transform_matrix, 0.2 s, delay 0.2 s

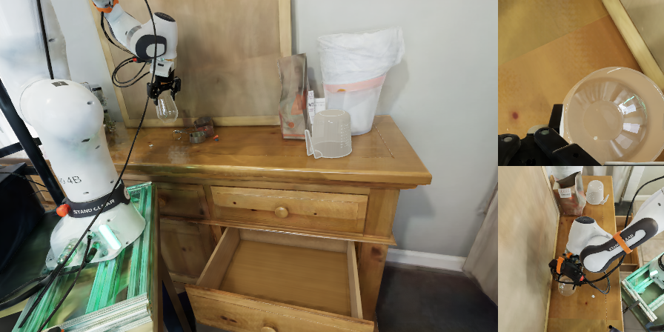R 189 553 152, -22 45 -87, 89 46 1, 77. Camera 218 -586 349, 24 86 -46, 94 -32 -11
matrix: -0.403 0.888 -0.221 0.189 0.766 0.459 0.450 0.553 0.501 0.012 -0.865 0.152; gripper: 0.077

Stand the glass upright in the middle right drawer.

matrix: -0.367 0.905 -0.217 0.241 0.788 0.426 0.444 0.450 0.494 -0.009 -0.869 0.186; gripper: 0.036
